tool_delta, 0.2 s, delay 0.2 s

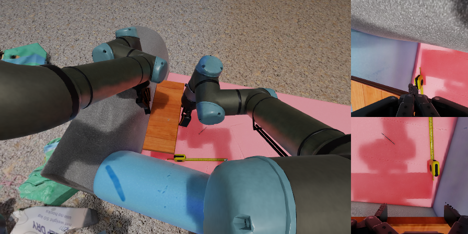R 28 735 404, -24 97 0, -13 -4 -99, 87. L -117 716 420, 16 86 -49, 13 47 87, 0. Camera 1024, 0 88 48, 100 0 0

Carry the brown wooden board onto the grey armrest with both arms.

R474504491501499501499 L510495484500500503500
